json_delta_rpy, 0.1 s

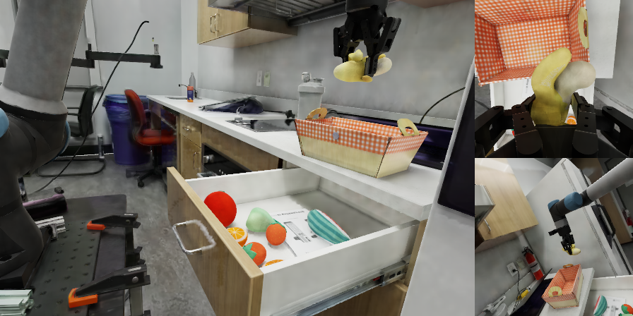R 670 -24 430, 8 1 -100, 11 -99 0, 41. Camera 223 -466 388, 37 89 -27, 93 -37 5

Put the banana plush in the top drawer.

{"arm": {"position": {"x": -5.1, "y": -2.4, "z": 3.4}, "rotation": {"roll": 0.2, "pitch": -0.3, "yaw": -0.5}, "grip": 0.02}}
